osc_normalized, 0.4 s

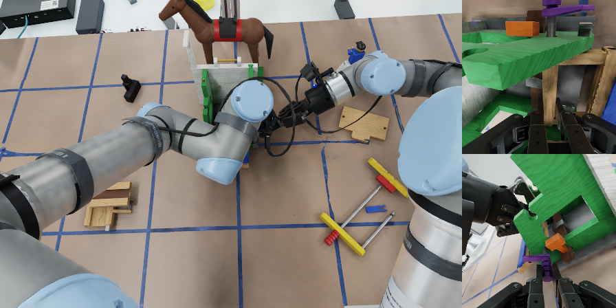R 580 -105 62, -30 87 -38, 75 -3 -66, 15. L 578 36 59, 32 25 -91, -95 3 -32, 16. Camera 175 -20 791, 40 4 -91, -2 -100 -5

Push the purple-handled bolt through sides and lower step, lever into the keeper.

[-0.002, 0.016, 0.000, 0.000, 0.000, 0.000, 0.99, 0.000, 0.000, 0.000, 0.000, 0.000, 0.000, 1.00]
